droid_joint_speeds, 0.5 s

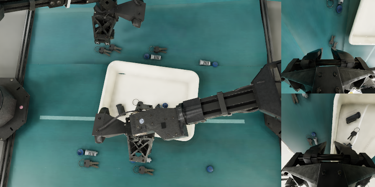R joints 10 32 -8 1 68 16, -80 3 45, 1 -3 -100, 99 -12 2, 31. L joints 37 21 7 -1 63 42, 253 121 60, -2 1 -100, -99 10 2, 34. Camera -179 -3 797, 29 2 -96, 2 -100 -2

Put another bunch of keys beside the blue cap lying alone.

[-0.33, -0.12, -0.06, 0.00, 0.20, 0.21, 0.42, 0.00, 0.00, 0.00, 0.00, 0.00, 0.00, 0.43]
